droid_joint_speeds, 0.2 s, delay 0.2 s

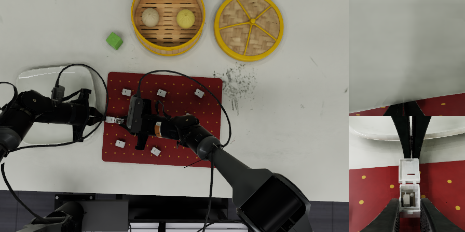R joints 44 127 -69 -67 -35 39, 278 151 25, 8 85 -52, 99 -10 -1, 15. L joints 3 104 -53 -34 53 -55, 288 223 23, -4 -45 -89, 99 -11 1, 0. Camera 267 6 696, 5 0 -100, 3 -100 1

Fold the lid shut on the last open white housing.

[0.00, 0.00, 0.00, 0.00, 0.00, 0.00, 0.94, -0.07, -0.02, 0.03, -0.02, -0.03, -0.04, 1.00]
